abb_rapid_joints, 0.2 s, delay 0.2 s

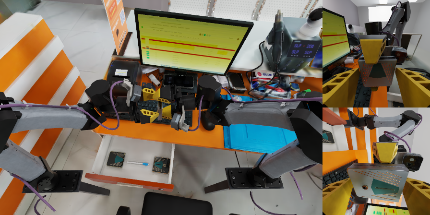R joints 44 94 44 40 -47 -95, 224 -18 212, -2 99 -12, 3 12 99, 93. L joints -48 98 46 51 43 -1, 217 -9 229, -1 -100 -1, -100 1 3, 70. Camera -84 -22 707, 52 -1 -86, -2 -100 1
T_ROB_R: MoveAbsJ [43.9,93.7,44.0,39.7,-46.7,-95.4], vmax, fine, tool0;
T_ROB_R: g_MoveTo 92.8;
T_ROB_L: MoveAbsJ [-48.0,98.1,45.6,51.5,42.6,-1.0], vmax, fine, tool0;
T_ROB_L: g_MoveTo 69.7;

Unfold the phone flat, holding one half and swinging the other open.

T_ROB_R: MoveAbsJ [44.7,92.1,45.1,35.6,-46.1,-97.1], vmax, fine, tool0;
T_ROB_R: g_MoveTo 92.9;
T_ROB_L: MoveAbsJ [-47.9,97.8,45.3,52.7,42.7,-1.1], vmax, fine, tool0;
T_ROB_L: g_MoveTo 55.8;
